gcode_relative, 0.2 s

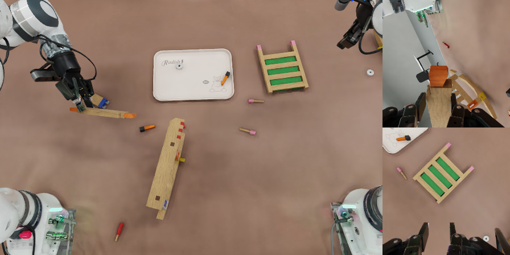R 448 -424 306, 11 5 -99, 81 -59 6, 32. L 308 348 189, -84 -41 -34, 48 -30 -83, 36. Camera -82 7 1034, 35 2 -94, -1 -100 -2

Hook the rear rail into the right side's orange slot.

T1 G91 G1 X-4.7 Y15.5 Z0.4 A0.3 B-0.4 C1.6 S32.1
T2 G91 G1 X-3.1 Y-23.1 Z8.5 A2.0 B3.1 C3.9 S0.1
